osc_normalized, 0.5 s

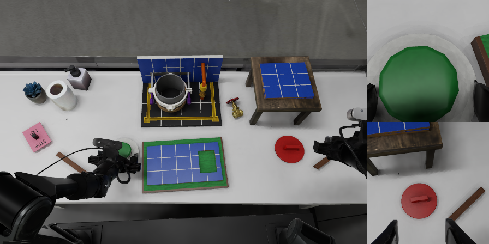R 203 -358 282, 59 -10 -80, -16 -99 0, 37. L 266 201 26, 61 -11 -79, -19 -98 0, 82. Camera 3 5 849, 42 -1 -91, -2 -100 0

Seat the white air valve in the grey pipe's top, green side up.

[0.000, 0.000, 0.000, 0.000, 0.000, 0.000, 0.23, 0.008, -0.001, -0.007, -0.002, -0.004, -0.004, 0.16]
